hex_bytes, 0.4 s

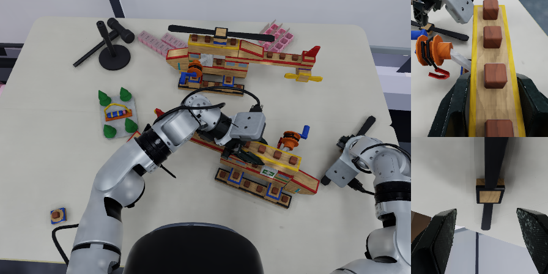R 367 647 260, 34 87 35, -74 2 68, 55. L 118 548 211, 80 52 -32, -37 1 -93, 31. Camera 700, 0 91 42, 100 0 0

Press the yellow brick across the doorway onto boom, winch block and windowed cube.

80080080080080080051080E7F77FF800800800FFF
